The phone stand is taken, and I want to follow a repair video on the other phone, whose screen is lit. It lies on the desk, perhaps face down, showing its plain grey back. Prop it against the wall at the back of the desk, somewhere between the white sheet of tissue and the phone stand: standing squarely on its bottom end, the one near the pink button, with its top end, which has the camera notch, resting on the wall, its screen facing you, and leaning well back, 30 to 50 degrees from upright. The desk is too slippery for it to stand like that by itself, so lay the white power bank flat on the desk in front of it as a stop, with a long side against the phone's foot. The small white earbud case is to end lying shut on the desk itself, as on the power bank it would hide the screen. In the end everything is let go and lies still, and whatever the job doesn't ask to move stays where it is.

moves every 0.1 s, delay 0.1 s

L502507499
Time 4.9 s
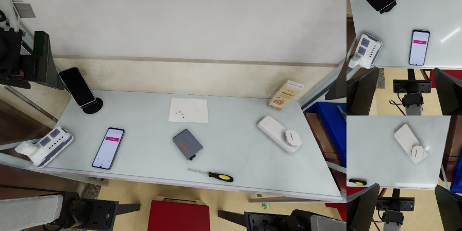C558 R594564300504589546600499494087 L418564312504588547600499494087

L503514497
L508531493499501500500
L512539491501501501500
L516547490502502501500
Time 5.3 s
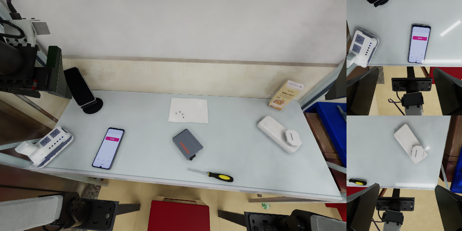C558 R594564300504589546600499494087 L419574309505591540600498492087

L516551493502501502500
L514555497502500502500
L514557499502500502500
L513558501502499501500
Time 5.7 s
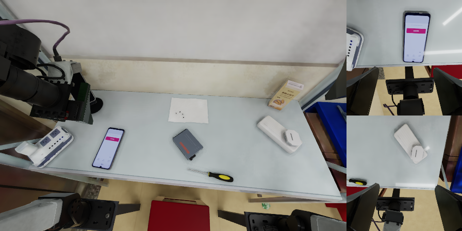C558 R594564300504589546600499494087 L425595302506595532599498487087

L514558502503499501500
L512555505504499501500
L511553508505499501500
L507538513506498501500
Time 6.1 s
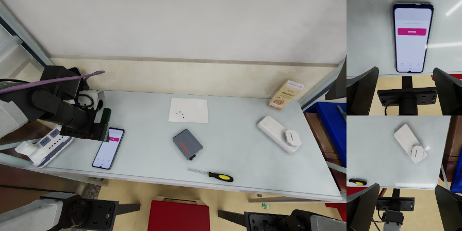C558 R594564300504589546600499494087 L429617298506597525599498485087

L505528516506498500500
L503516516506497500500
L502509513505498500500
L501505508503498501500
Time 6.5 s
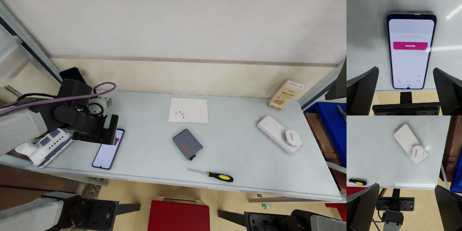C558 R594564300504589546600499494087 L430626300505596528599499485087

L501503505
L500502502
L500502500
L500502500
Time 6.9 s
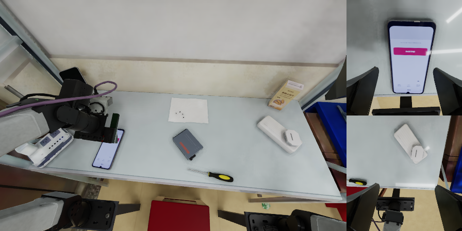C558 R594564300504589546600499494087 L431627302505595530599499486087

L500502500
L500502499
L500502499
L500502499
L500502499
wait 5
